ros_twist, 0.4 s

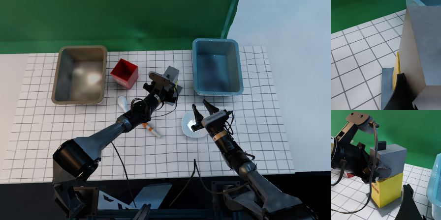R 327 -178 190, 90 42 -14, 42 -91 0, 39. L 444 -56 127, 72 -40 -56, -49 -87 0, 48. Camera 73 -32 878, 33 -2 -94, -3 -100 1

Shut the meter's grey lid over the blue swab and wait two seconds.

right_twist: {linear: {x: 0.000, y: 0.000, z: 0.000}, angular: {x: 0.00, y: 0.00, z: 0.00}}
right_gripper: {position: 0.041}
left_twist: {linear: {x: -0.002, y: 0.000, z: -0.001}, angular: {x: 0.00, y: -0.01, z: -0.02}}
left_gripper: {position: 0.047}
